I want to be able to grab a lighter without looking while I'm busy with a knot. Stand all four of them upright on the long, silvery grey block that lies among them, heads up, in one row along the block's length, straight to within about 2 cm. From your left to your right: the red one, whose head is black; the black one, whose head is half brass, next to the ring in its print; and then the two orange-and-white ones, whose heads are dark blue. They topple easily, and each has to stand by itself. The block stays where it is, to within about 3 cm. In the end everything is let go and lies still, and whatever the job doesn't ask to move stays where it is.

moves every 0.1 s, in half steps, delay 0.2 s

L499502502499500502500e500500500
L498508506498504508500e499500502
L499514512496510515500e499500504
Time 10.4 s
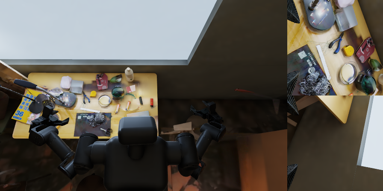C571 R606806341468559575592501539095e571763227 L358806316527582551587502451095e407761229

L501520521494514523500e500502506
L502524530492518529500e500502508
L506524541493524535500e499502510
L510522548493530542500e501502511
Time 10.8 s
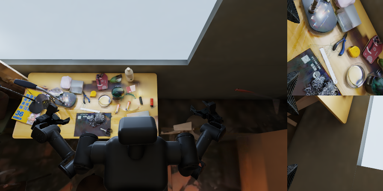C571 R606806341468559575592501539095e571763227 L357810319517588545581513443095e407761230

L518520557494536546500e501504511
L528518566495542548500e501504511
L542516574497548549500e503504513
L557512582499554551500e503504513
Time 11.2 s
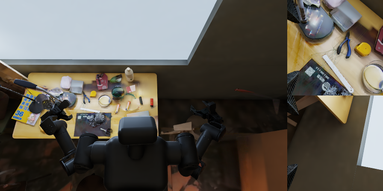C571 R606806341468559575592501539095e571763227 L359815329496592538557533425095e407761232

L576508587500558552500e503504511
L596506588503564551500e503504511
L618508584504568547500e506504510
L637510575504572545500e506504510
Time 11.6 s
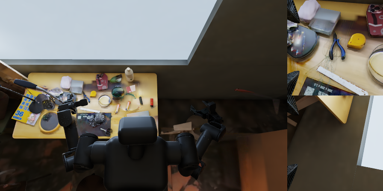C571 R606806341468559575592501539095e571763227 L371816346478587544507546412095e408762234

L655514563503574542500e506504510
L669520548504576538500e504504509
L678524532503578536500e504502507
L678530507501576534500e505502505
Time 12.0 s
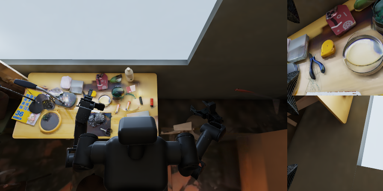C571 R606806341468559575592501539095e571763227 L401819360478578559448542426095e409763236

L677532490500572529500e505502505
L667538471497568526500e505502505
L654538459498566524500e505502503
L638538450498562522500e503502503
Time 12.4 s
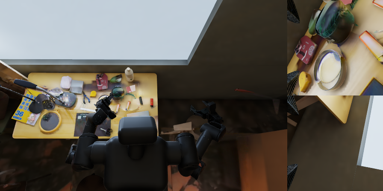C571 R606806341468559575592501539095e571763227 L435826358493574566410524464095e410763237

L620538441497554520500e503502503
L602536438495548519500e503502503
L586532442496542515500e503502503
L567524450497536512500e501500502
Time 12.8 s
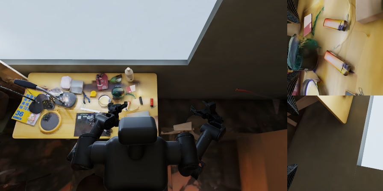C571 R606806341468559575592501539095e571763227 L459834347508576564400508502095e411764237

L549520455497528512500e502500501
L536514468498520508500e501500502
L524508482497512503500e501500502
L507502496e499500502
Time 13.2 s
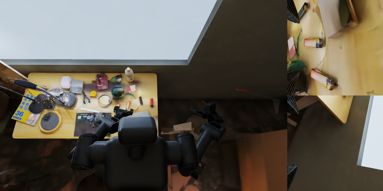C571 R606806341468559575592501539095e571763227 L470839338514579560403501522095e411764237

L503496503
L504496501
L504498501
hold
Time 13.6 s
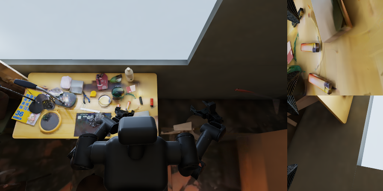C571 R606806341468559575592501539095e571763227 L471839338515579559403500524095e411764237

hold
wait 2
L499502502500500500460
L499506502500500500460
L499508504500500500460
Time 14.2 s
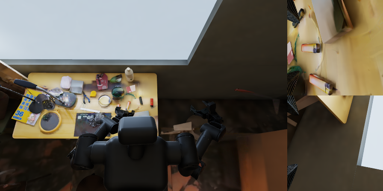C571 R606806341468559575592501539095e571763227 L471839338515579559403500525091e411764238

L501508502500500500472
L499506504502500501488
L499508502500500500495
L499510502
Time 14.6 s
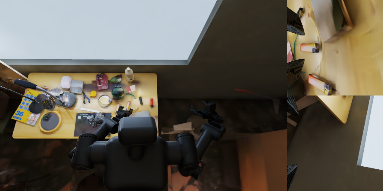C571 R606806341468559575592501539095e571763227 L471841339515579560403500525050e412764238

L499508504
L499508504
L499508504
L501508502
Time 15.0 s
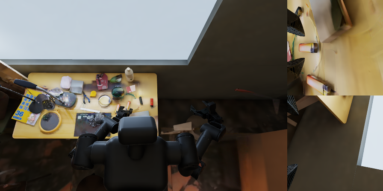C571 R606806341468559575592501539095e571763227 L471842339515579559403500525049e412764239

L501506502
L499506504500502500500
L499508504
L497510505
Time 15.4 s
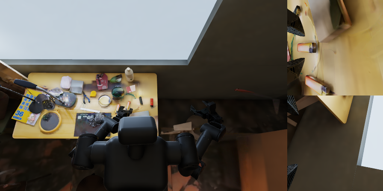C571 R606806341468559575592501539095e571763227 L471843340516579559403500525049e412765239

L497508503
L499506502
L500508500
L500510500
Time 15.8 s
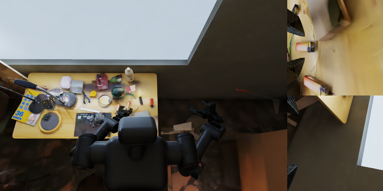C571 R606806341468559575592501539095e571763227 L471845340515579559403500525049e412765240

L500510500
L500508500
L500508500
L498510499
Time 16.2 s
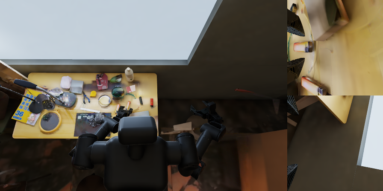C571 R606806341468559575592501539095e571763227 L471846340516579559403500525049e413765240

L500510500
L500510500
L500508500
L498508499
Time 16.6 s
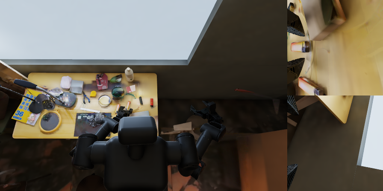C571 R606806341468559575592501539095e571763227 L471848340516579559403500525049e413765240

L499510498
L499514496
L500500500500500500500
L500500500
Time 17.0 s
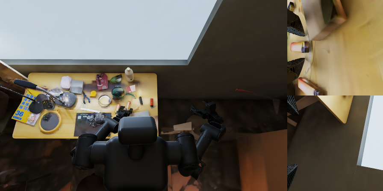C571 R606806341468559575592501539095e571763227 L471848342516578561403500525049e413765241

hold
hold
L498498499500500500460
L498494499500500500460
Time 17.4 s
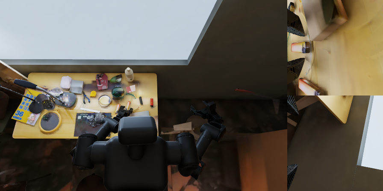C571 R606806341468559575592501539095e571763227 L471848342516578560403500526049e413765241

L499496498500500500469
L497502497500500500487
L497502497500498500488
L499502498500498500488
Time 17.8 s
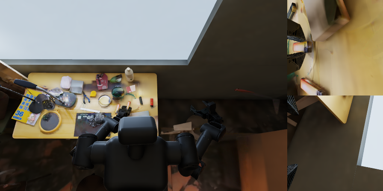C571 R606806341468559575592501539095e571763227 L472847342516578561403500526022e413765241

L499502498500500500488
hold
hold
hold
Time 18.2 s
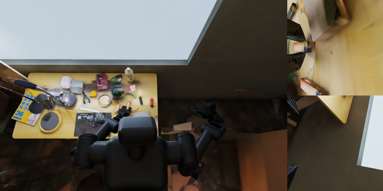C571 R606806341468559575592501539095e571763227 L472847342516578561403500525022e413765240

hold
L499486498494498492490
L499472498488496484490
L497460505486494475490
L497456510484492469490
L492458508482490468490
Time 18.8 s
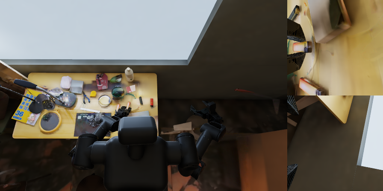C571 R606806341468559575592501539095e571763227 L472844340524581554403513523022e412764241

L491458510481488470490
L491460510481488470490
L492458512482488468490
L488462513481486470490
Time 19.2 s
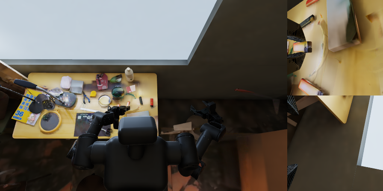C571 R606806341468559575592501539095e571763227 L472836339539581544408537512022e410764242

L488462513481486470490
L489464511479486471490
L487464511479484471490
L486464513479484471490
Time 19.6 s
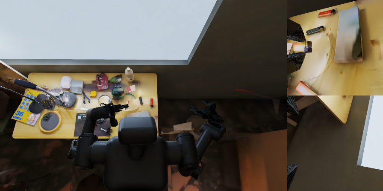C571 R606806341468559575592501539095e571763227 L470830339553577535418557497022e411764245

L485466510478484473490
L487466511478482473490
L487468509476482473490e479490517
L486470507476482475490e471488515
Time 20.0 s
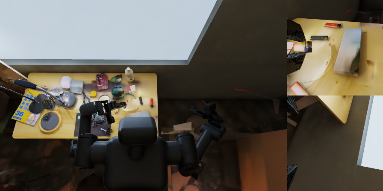C571 R606806341468559575592501539095e571763227 L468823340565571529433571477022e411764249

L484476504475484479490
L489474501473484478490
L486474505474482481490
L487476503474482481490
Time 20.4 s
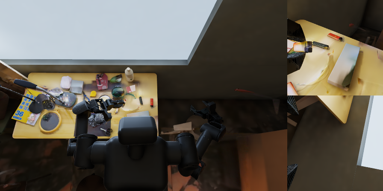C571 R606806341468559575592501539095e571763227 L466817340573563525450575456022e408763250

L490478499472482482490
L488480499469480483490
L490476499471480484490
L488478497471480486490
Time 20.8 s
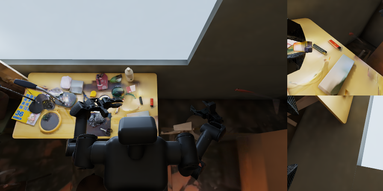C571 R606806341468559575592501539095e571763227 L463812340578558523468569435022e407762249

L488476499470480488490
L490476499470480488490
L489474501470480490490
L489476501469480492490
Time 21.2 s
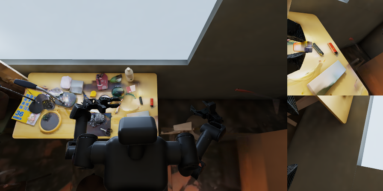C571 R606806341468559575592501539095e571763227 L460808340580556522485554417022e407763245

L491474502471480492490
L491476502469480494490
L489478501468482495490
L491476502468482497490
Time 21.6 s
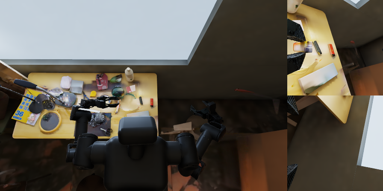C571 R606806341468559575592501539095e571763227 L457805339580557520500532405022e409763242

L493478504467482499490
L495478505469482500490e486494515
L497480505469484500490e476490518
L499488504483492502490
